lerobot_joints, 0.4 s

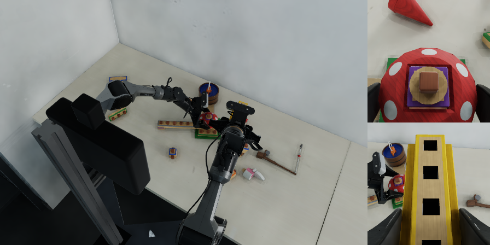R joints 8 54 -69 8 59 -1, 255 -230 371, 74 22 -64, 19 -97 -12, 52. L joints -29 126 -87 -50 27 72, 439 -35 76, 34 -58 -74, -88 -48 -2, 86. Camera -346 -411 1176, 51 33 -79, 53 -85 -1
{"right_j1.pos": 8.5, "right_j2.pos": 53.6, "right_j3.pos": -69.1, "right_j4.pos": 8.3, "right_j5.pos": 59.2, "right_j6.pos": -1.0, "right_grip.pos": 53, "left_j1.pos": -28.6, "left_j2.pos": 125.9, "left_j3.pos": -87.2, "left_j4.pos": -50.1, "left_j5.pos": 27.1, "left_j6.pos": 72.1, "left_grip.pos": 88}

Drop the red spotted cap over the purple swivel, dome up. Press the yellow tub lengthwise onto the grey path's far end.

{"right_j1.pos": 8.4, "right_j2.pos": 53.6, "right_j3.pos": -69.1, "right_j4.pos": 8.3, "right_j5.pos": 59.2, "right_j6.pos": -1.0, "right_grip.pos": 11, "left_j1.pos": -28.5, "left_j2.pos": 126.1, "left_j3.pos": -87.1, "left_j4.pos": -51.8, "left_j5.pos": 26.8, "left_j6.pos": 73.9, "left_grip.pos": 100}
